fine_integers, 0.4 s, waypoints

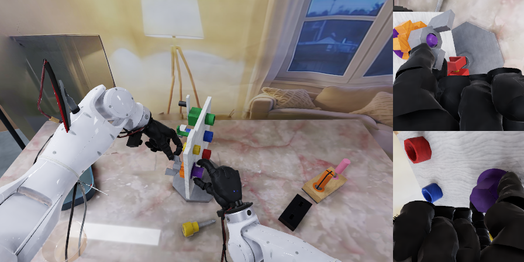R 457 -18 182, 35 93 -14, -83 24 -50, 25, tips -13 -131 179, -13 -171 182, -18 -134 104, -4 -136 98, 14 -135 95. L 501 52 200, -62 -72 -31, 62 -20 -76, 5, tips 21 146 188, 16 162 176, 1 131 108, 14 131 99, 30 132 94. Camera 91 -13 720, 71 0 -71, 1 -100 0
45651,-1779,18206,-13280,11250,5030,2492,-1342,-13124,17933,-1330,-17111,18247,-1784,-13419,10430,-404,-13605,9803,1356,-13463,9525,50064,5160,20030,-15688,-19649,18203,495,2056,14554,18808,1603,16172,17632,83,13074,10826,1394,13083,9867,3013,13172,9406

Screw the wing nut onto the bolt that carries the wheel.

45692,-1624,18117,-12856,11998,5946,0,-1354,-13137,17930,-1332,-17115,18249,-1788,-13420,10427,-404,-13605,9803,1360,-13463,9530,49669,4957,20265,-17390,-19958,17993,0,2049,14566,18806,1588,16201,17652,83,13074,10825,1393,13083,9866,3012,13172,9405
